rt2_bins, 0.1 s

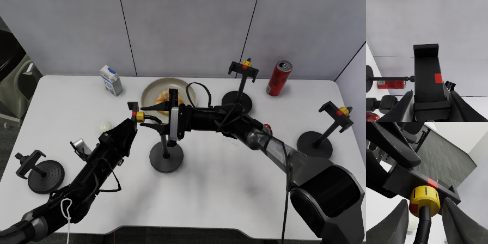R 345 108 264, 11 98 -16, 84 -1 54, 30. L 309 144 268, 88 -47 2, -1 1 100, 31. Camera -9 -4 846, 51 2 -86, 4 -100 -1

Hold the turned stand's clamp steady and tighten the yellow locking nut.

0 128 128 128 127 129 128 202 128 128 128 128 128 128 207
